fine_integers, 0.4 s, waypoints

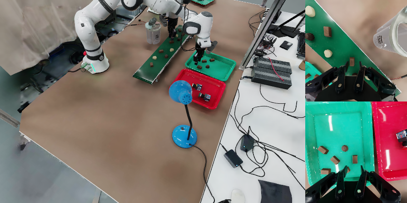R 671 -156 48, 6 -1 -100, -14 -99 0, 50. L 389 -47 107, -1 0 -100, -71 70 0, 42. Camera 851 -1154 861, -30 50 -81, 87 49 -2
67096,-15615,4790,31225,-2253,1016,5000,38914,-4689,10743,12046,-28918,-14,4195

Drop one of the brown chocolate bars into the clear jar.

68399,-15599,4583,31226,-2250,971,5007,39001,-4566,10760,12038,-28972,-25,4207
